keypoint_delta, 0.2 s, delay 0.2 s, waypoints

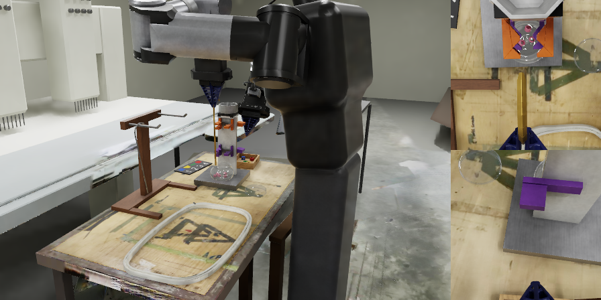R 77 365 1358, -23 67 -70, -97 -10 21, 0. L -33 224 1170, 9 98 20, 93 -1 -36, 5. Camera 497, 0 30 95, 100 0 0

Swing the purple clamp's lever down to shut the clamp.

R503506497493490494494490495 L508501510496499505505499501
